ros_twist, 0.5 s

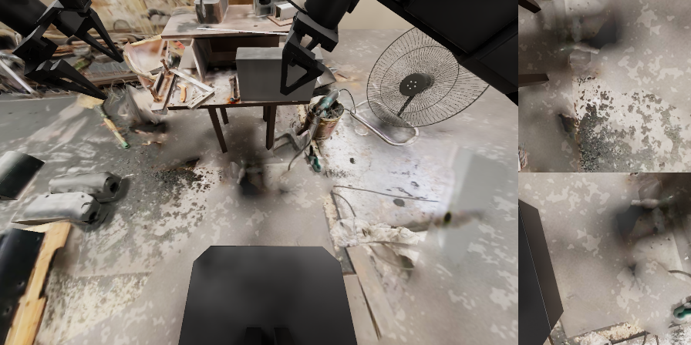R 549 -33 287, 7 34 -94, 98 -22 -1, 99. L 550 326 286, 16 -35 -92, -98 1 -17, 99. Base. Camera 221 23 466, 50 1 -86, 1 -100 -1

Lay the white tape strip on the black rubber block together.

right_twist: {linear: {x: 0.000, y: 0.000, z: 0.000}, angular: {x: 0.00, y: 0.00, z: 0.00}}
right_gripper: {position: 0.099}
left_twist: {linear: {x: 0.000, y: 0.000, z: 0.000}, angular: {x: 0.00, y: 0.00, z: 0.00}}
left_gripper: {position: 0.099}
cmd_vel: {linear: {x: 0.048, y: -0.010}, angular: {z: 0.006}}
